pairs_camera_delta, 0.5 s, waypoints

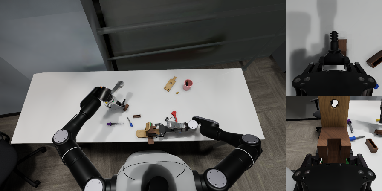R 72 236 1074, -96 17 22, -5 -90 43, 48. L -163 74 1181, 27 31 91, 88 31 -36, 37. Camera 1159, -2 -43 -90

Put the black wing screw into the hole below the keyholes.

R: position x=+0 y=+0 z=+0 grip=-43 | L: position x=+65 y=+108 z=-70 rotation rx=-9.1 ry=+19.3 rz=+27.3 grip=-37
